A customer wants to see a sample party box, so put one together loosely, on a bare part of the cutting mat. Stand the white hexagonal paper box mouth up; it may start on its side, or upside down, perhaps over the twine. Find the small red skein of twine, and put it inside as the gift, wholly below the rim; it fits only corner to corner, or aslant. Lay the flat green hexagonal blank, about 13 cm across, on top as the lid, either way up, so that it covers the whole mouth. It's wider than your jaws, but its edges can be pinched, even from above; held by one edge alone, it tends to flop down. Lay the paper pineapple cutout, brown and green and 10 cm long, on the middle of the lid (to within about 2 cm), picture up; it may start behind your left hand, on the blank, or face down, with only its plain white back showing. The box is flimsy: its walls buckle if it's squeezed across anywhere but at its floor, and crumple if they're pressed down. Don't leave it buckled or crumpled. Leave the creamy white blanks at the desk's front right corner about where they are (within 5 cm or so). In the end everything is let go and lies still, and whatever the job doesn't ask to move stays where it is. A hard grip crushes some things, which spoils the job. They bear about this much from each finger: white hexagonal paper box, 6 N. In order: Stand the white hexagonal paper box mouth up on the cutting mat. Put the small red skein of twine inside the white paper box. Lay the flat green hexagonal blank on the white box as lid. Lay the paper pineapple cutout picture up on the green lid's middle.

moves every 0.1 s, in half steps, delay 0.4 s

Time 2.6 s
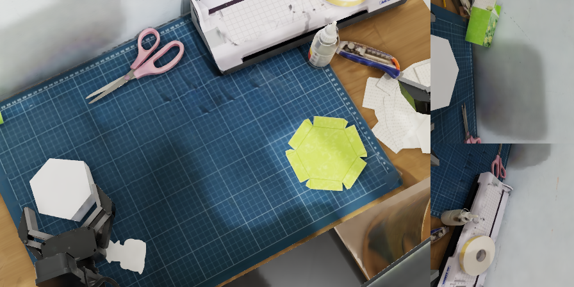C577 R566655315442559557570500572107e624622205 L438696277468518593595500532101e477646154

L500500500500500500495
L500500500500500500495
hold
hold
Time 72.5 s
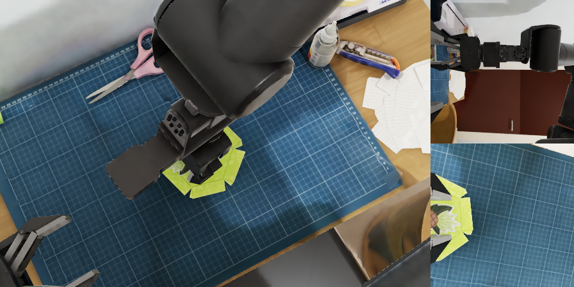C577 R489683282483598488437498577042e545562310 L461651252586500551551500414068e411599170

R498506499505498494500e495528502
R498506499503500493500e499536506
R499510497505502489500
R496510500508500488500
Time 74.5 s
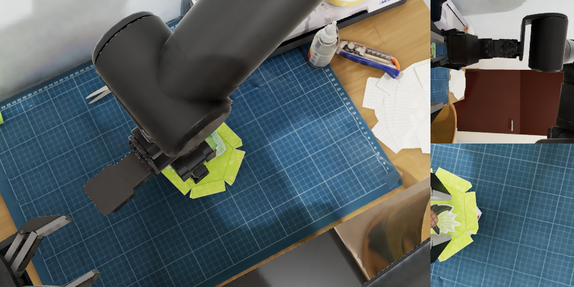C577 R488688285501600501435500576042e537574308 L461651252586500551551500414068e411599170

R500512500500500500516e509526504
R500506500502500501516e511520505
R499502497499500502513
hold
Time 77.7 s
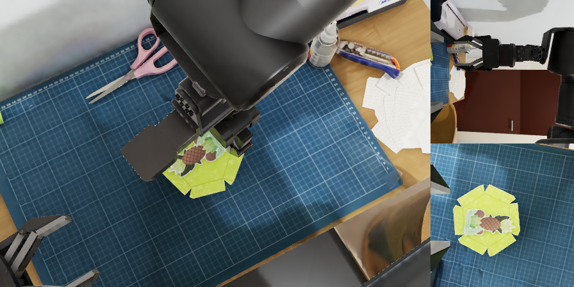C577 R502671292500600500435500576057e557566316 L461651252586500551551500414068e411599170

done
